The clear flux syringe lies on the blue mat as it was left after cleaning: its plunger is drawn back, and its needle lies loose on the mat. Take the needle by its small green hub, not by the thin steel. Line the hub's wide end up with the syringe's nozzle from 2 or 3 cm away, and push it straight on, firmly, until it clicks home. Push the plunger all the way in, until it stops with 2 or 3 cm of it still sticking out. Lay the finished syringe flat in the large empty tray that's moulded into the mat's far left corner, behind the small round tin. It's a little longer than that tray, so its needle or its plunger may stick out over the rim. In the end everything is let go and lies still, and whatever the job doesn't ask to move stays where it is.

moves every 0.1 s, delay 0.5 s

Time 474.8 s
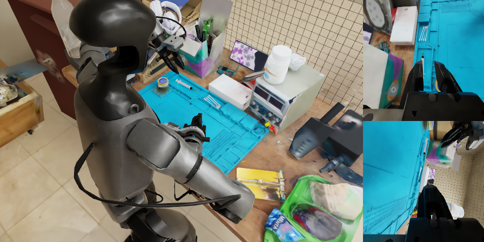C548 R514656388517528594498404529000e530632309 L503653441556573461434511426023e441615425

hold
hold
hold
hold
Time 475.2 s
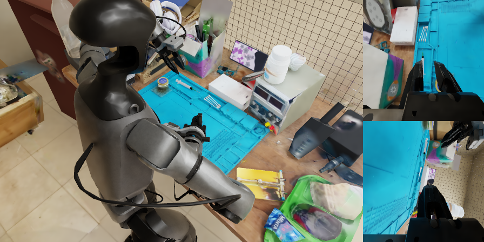C548 R514656388517528594498404529000e530632309 L503653440556573461434511426023e441615425

hold
hold
hold
hold
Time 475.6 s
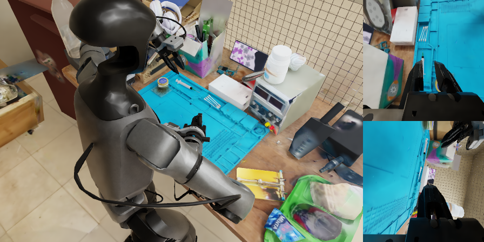C548 R514656388517528594498404529000e530632309 L503653440556573461434511426023e441615425

done
